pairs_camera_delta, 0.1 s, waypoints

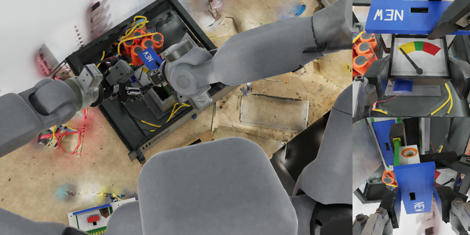R -45 -126 1140, -26 -13 96, -80 59 -14, 42. L -83 -108 1169, 63 -26 74, 59 78 -23, 60. Camera 1293, 0 -28 -96

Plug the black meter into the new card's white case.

R: position x=+10 y=+4 z=-22 rotation rx=-0.2 ry=-0.1 rz=+0.1 grip=+15 | L: position x=-20 y=+19 z=-6 rotation rx=+0.1 ry=+0.0 rz=+0.2 grip=+20
